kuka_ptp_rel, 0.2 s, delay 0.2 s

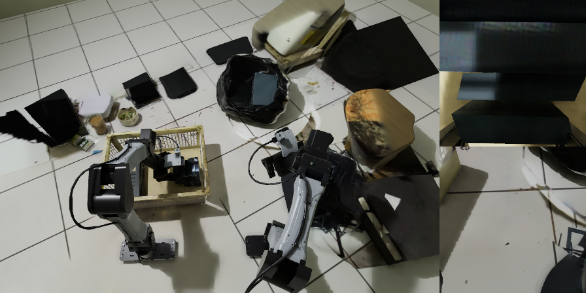R joints -25 55 66 -68 -33 -40, 233 -236 267, 64 31 -70, 43 -90 0, 97. L joints -1 96 58 -47 25 82, 296 154 57, 7 -42 -91, -99 -11 -3, 62. Camera -181 -49 972, 55 0 -84, -3 -100 -2

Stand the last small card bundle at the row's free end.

R: GRIP(97.5)
L: PTP_REL {A1 -0.09, A2 0.01, A3 -0.10, A4 0.22, A5 -0.13, A6 -0.09}
L: GRIP(44.7)
